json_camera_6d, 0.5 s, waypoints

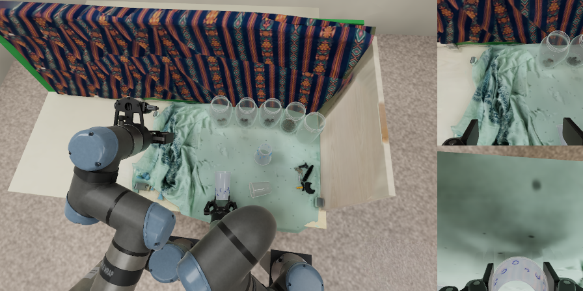R 16 232 1064, 7 -45 89, -100 -1 8, 55. L -196 -35 736, 10 -13 99, 99 8 -9, 87. Camera 1097, -6 -35 -93
{"right": {"position": [0.016, 0.232, 1.064], "rotation": [0.025, 0.891, 0.453, -0.997, -0.011, 0.077], "gripper": 0.055}, "left": {"position": [-0.196, -0.035, 0.736], "rotation": [0.070, -0.987, -0.142, 0.992, 0.083, -0.091], "gripper": 0.087}}

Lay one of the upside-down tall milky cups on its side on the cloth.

{"right": {"position": [0.016, 0.233, 1.066], "rotation": [0.024, 0.890, 0.455, -0.997, -0.012, 0.076], "gripper": 0.055}, "left": {"position": [-0.196, -0.036, 0.736], "rotation": [0.070, -0.987, -0.142, 0.992, 0.083, -0.091], "gripper": 0.088}}
